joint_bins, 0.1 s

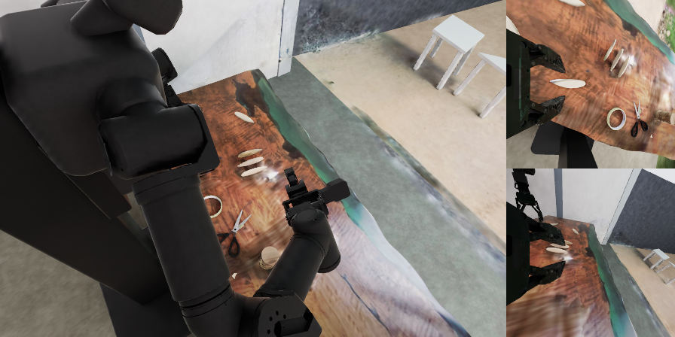R joints 10 -58 17 -109 -102 34 -3, 360 -177 162, 42 66 -62, 2 -69 -73, 43. L joints -22 78 -82 -128 29 31 -1, 172 204 51, 14 -40 -91, -95 -33 -1, 60. Camera -21 -528 960, 30 47 -83, 84 -54 0

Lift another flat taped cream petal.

128 128 128 128 128 128 128 117 128 129 127 130 125 124 126 161
